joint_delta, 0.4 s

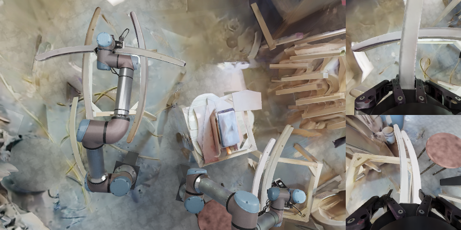R joints 9 -64 108 -133 -106 -88, 147 -776 543, -27 -3 -96, -14 99 0, 79. L joints 100 -36 55 -109 -90 -92, 779 501 536, 0 2 -100, -97 -23 0, 43. Camera 587 156 2285, -7 -7 -100, 26 -96 5

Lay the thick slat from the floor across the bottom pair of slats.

R487505507486529492491 L501506507487500501460
